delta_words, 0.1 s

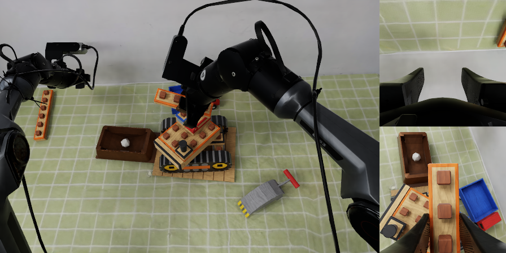R -37 475 369, -45 83 33, 27 -23 94, 31. L -377 605 562, 0 82 58, -100 -3 3, 54. Camera 711, -4 84 54, 100 5 0

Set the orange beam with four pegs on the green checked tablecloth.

R left 16 near 21 tipaway 1 ccw 6 close 14 L left 30 down 9 near 7 tipnear 2 ccw 2 tipright 1 open 1
